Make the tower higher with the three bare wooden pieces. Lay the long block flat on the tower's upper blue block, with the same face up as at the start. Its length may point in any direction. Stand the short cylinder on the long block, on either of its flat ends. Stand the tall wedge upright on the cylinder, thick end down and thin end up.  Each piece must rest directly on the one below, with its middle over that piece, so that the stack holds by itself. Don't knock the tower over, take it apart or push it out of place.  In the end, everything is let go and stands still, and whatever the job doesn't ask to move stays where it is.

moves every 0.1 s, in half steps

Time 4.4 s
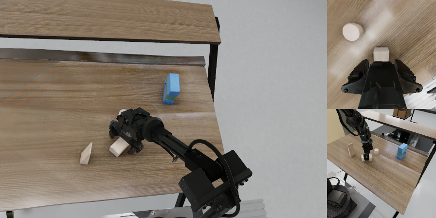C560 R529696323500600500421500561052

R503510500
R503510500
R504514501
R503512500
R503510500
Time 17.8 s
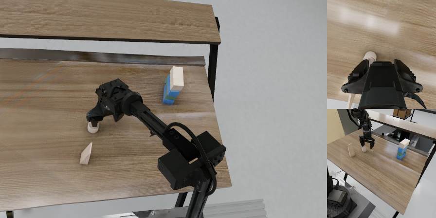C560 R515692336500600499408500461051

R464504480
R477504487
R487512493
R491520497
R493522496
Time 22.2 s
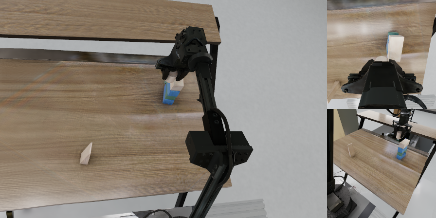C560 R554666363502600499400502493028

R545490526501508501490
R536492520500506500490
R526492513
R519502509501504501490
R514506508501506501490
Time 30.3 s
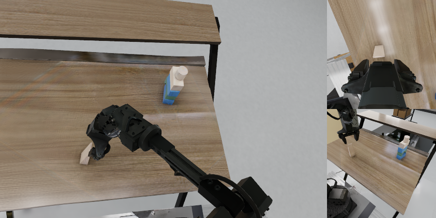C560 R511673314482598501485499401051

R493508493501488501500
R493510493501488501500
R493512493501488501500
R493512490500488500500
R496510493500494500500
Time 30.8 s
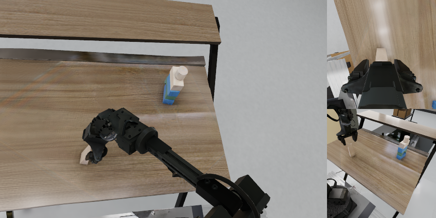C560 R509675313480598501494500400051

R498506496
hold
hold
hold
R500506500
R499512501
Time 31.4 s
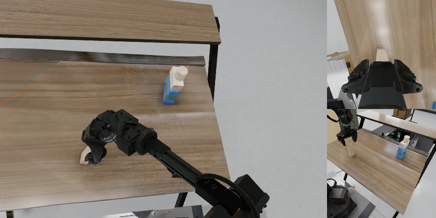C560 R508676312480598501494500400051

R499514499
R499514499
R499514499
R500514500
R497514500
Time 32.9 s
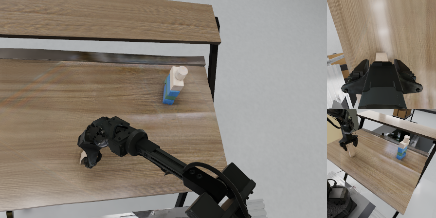C560 R507685313480598501495500400051

R500508500
R501504499
hold
hold
R500502500500500497464
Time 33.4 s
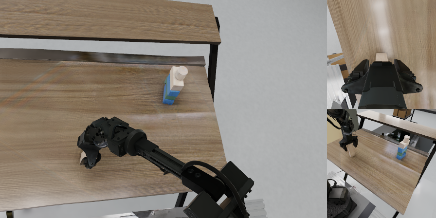C560 R507686313480598501495500400045

R500500500501500499464
R500500500500498500478
R500500500500500500488
R501500501500500500488
R501500501500500500488
R501484501
R503468503
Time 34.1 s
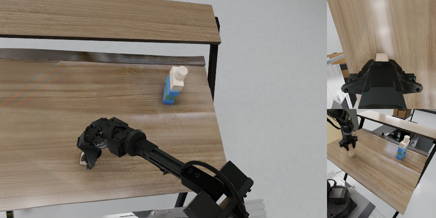C560 R507686312481598499496498400028

R518448522500512500490
R532432536501522501490
R547428561506534503490
R559432572506542503490
R561444569506540503490
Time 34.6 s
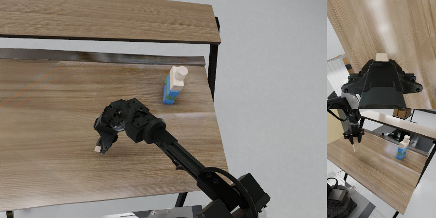C560 R516674320482598501477496403028

R557454562506536503490
R548462551504530501490
R550462552503530500490
R551460554503532500490
R548464551504530501490
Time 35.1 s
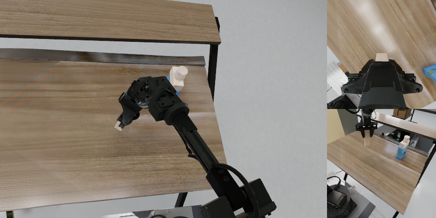C560 R526665331482598507454498411028

R551468551503530500490
R555466552500532500490
R551470548501530499490
R551472548501530499490
R554468551500532500490
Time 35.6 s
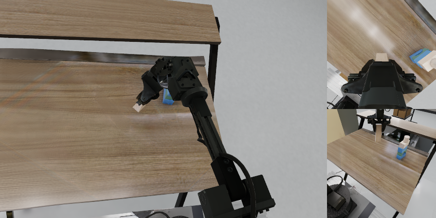C560 R537657342485598511435498424028

R551470548501530501490
R554472548501530499490
R555470549501532499490
R551472548501528499490
R552474547500528500490
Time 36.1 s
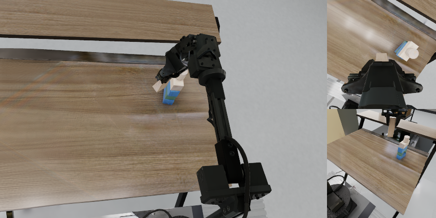C560 R547650353487598515420499440028

R555474549500530500490
R554476545500530500490
R548484540499526499490
R543492536499524499490
R538496530501520499490
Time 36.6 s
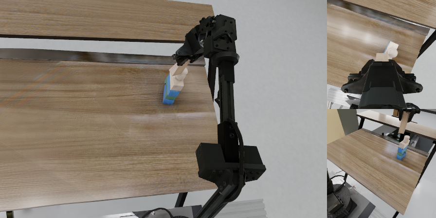C560 R556646363490598517410499457028

R533498523500516500490
R527496518500514500490
R520496514500512500490
R517504508499512499490
R514508505499512499490
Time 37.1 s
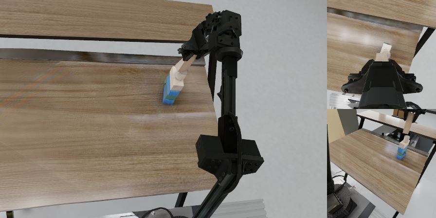C560 R560646366492598517406498465028

R514512505501512499490
R514514505500514500490
R514512505501514499490
R511508502500510500490
R510504501
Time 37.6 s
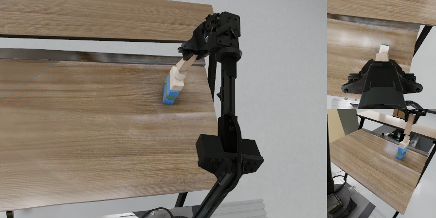C560 R561647367494598519404499472028

R510500501
R509500503
R509500503
R507500501
R506498500
hold
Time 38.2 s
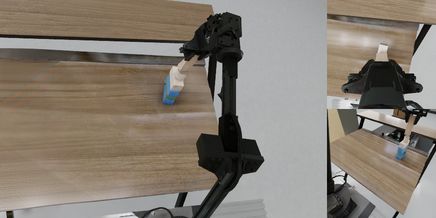C560 R562648367494598519404499473028

hold
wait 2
R499504499503498500490
R496510499504496501490
R497510497
R498502496
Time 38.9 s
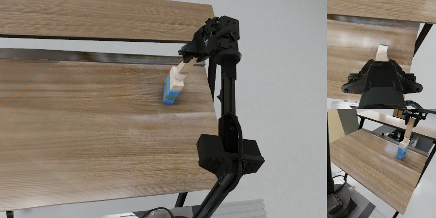C560 R562650368494598519403499474028

hold
R499494499
R499496499
R500494500
R499496499
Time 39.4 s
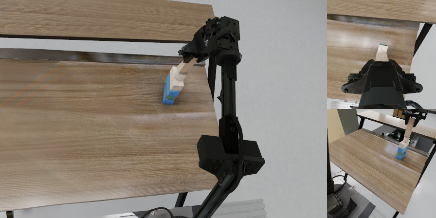C560 R562650367494598520403499474028

hold
hold
hold
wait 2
R501502501
R503504500
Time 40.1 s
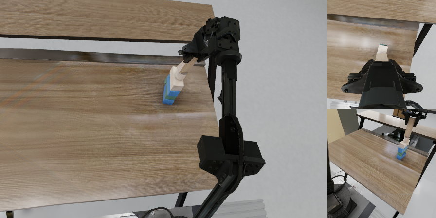C560 R562650367494598520404499474028

R504506498
R501508499
hold
hold
hold
hold
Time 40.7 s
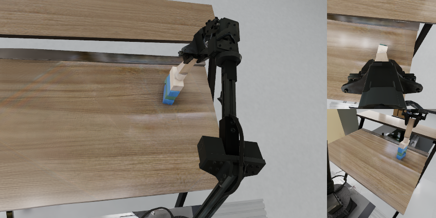C560 R562651367494598521404500474028

R503502500500502500525
R500502500500502500525
R500500500500500500518
hold
hold
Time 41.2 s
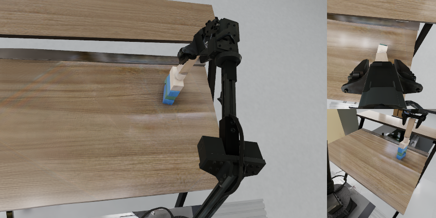C560 R562651367494598520404500474051

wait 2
R501490499
R503482497
R504466493
R502454489
R505434489
R504424487
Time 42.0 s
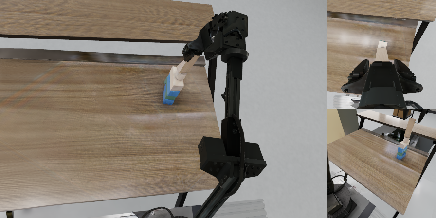C560 R563642364494598518404499473051

R504436490
R505452494
R503478497
R501494501
R499506501
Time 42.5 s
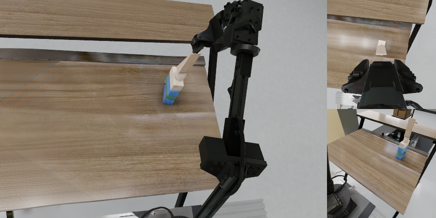C560 R564632363494598521404500473051

R499504501
R501504501
R499504501
hold
hold
hold
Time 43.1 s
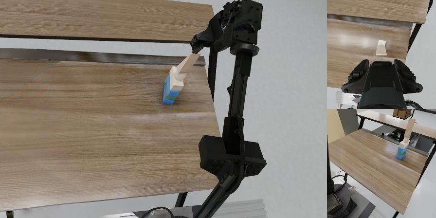C560 R564633363494598520404500473051

hold
hold
hold
hold
hold
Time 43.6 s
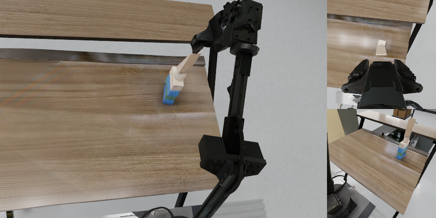C560 R564633363494598520404500473051

hold
hold
hold
hold
hold
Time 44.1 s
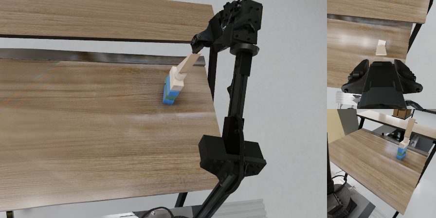C560 R564633363494598520404500473051

done
